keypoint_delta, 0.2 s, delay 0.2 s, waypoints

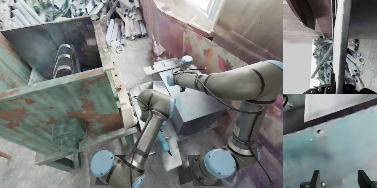R 312 863 729, 6 100 5, 3 -5 100, 62. L 101 917 731, -7 -4 100, 3 100 4, 7. Camera 920, -3 79 62, 100 3 0

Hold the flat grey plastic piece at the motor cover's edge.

R499500501502499503502500494 L500507501502493499503507500
